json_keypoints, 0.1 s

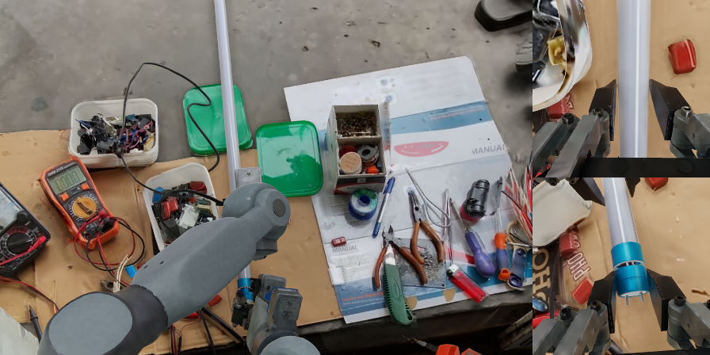R 530 5 36, 66 13 -74, -16 -94 -31, 27. L 621 0 34, 23 7 -97, -7 -99 -8, 29. Camera 101 40 1304, 46 -8 -89, -16 -99 0
{"right": {"points": [451.2, -9.8, 125.4, 533.9, 27.3, 43.4, 526.2, -16.5, 29.1]}, "left": {"points": [593.3, -8.0, 150.2, 619.8, -24.3, 31.7, 623.1, 24.1, 35.8]}}

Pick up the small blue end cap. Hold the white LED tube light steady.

{"right": {"points": [457.7, -9.9, 127.1, 538.7, 14.6, 41.5, 535.4, -4.2, 35.4]}, "left": {"points": [592.2, -8.1, 149.3, 619.4, -10.3, 32.0, 620.8, 9.8, 33.7]}}
